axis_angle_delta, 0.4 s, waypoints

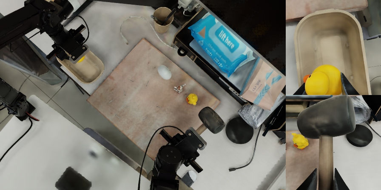R 302 -236 130, 81 -11 -57, -12 -99 2, 20. L 278 265 70, -4 -45 -89, -99 11 -1, 39. Camera 180 -122 1022, 14 11 -98, 64 -77 0

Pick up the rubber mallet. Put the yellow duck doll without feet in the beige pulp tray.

right position: 1.3 -1.5 0.5; rotation: -0.63 -0.12 0.77 17.4; gripper: 0.0
left position: -1.0 0.6 -4.2; rotation: -0.04 0.04 -1.00 9.8; gripper: 0.0
